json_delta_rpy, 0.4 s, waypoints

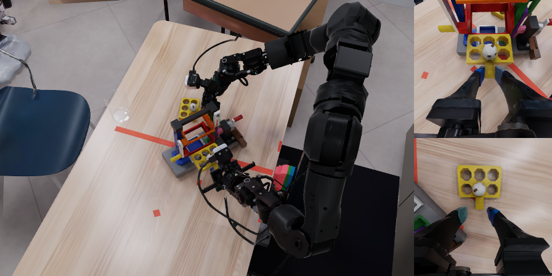R 360 -155 43, 36 8 -93, 20 -98 -1, 38. L 244 88 92, 59 -52 -62, -66 -75 0, 17. Camera 99 646 1151, 16 -52 -84, -95 -30 0

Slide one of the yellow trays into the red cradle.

{"right": {"position": {"x": -0.3, "y": 0.0, "z": -0.1}, "rotation": {"roll": 0.0, "pitch": 0.1, "yaw": 0.0}, "grip": 0.41}, "left": {"position": {"x": 7.0, "y": -9.0, "z": 4.9}, "rotation": {"roll": 0.3, "pitch": -0.1, "yaw": 0.0}, "grip": 0.00}}
